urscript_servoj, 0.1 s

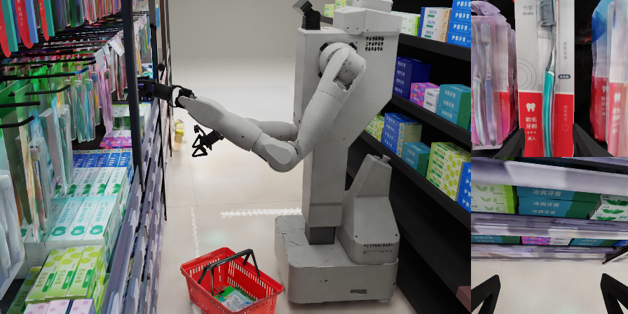R joints 5 -8 -1 101 1 -44 -1, 601 -292 617, 80 -10 -60, -1 -99 16, 89. L joints 33 17 -15 -92 18 10 -20, 816 232 1076, 94 8 34, 9 -100 0, 42. Torso joints -481. Base. Head 0 43. Camera 555 1993 1414, -7 -94 -34, -100 7 0
servoj([0.0893, -0.1424, -0.0124, 1.7690, 0.0117, -0.7605, -0.0122]) # right
rq_move(2) # right
servoj([0.5727, 0.2920, -0.2651, -1.5980, 0.3108, 0.1777, -0.3434]) # left
rq_move(137) # left
set_torso([-0.481])
set_base([0.000, 0.000, 0.0000])
set_head([0.0000, 0.7563])

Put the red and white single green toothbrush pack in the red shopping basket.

servoj([0.5962, 0.2845, -0.2712, -1.5603, 0.3066, 0.1646, -0.3403]) # left
set_base([0.000, 0.000, 0.0001])
set_head([0.0000, 0.7586])
